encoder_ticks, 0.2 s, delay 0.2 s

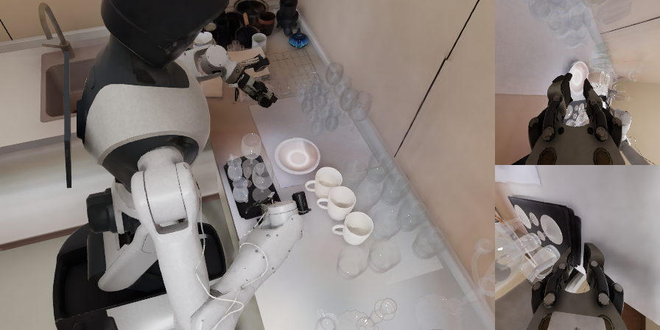R joints -80 -40 60 -116 -7 28 65, 260 -126 12, -3 57 -82, 3 -82 -57, 20. L joints 105 -66 -102 -125 5 24 -44, 396 236 144, 73 -47 -50, 22 -54 82, 19. Camera 54 -662 1083, 16 56 -81, 96 -27 0
1134,1594,2734,730,1968,2372,2793,20,3244,1301,890,624,2108,2324,1546,19

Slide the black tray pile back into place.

1142,1581,2722,726,1958,2382,2793,19,3244,1301,890,624,2108,2324,1546,20
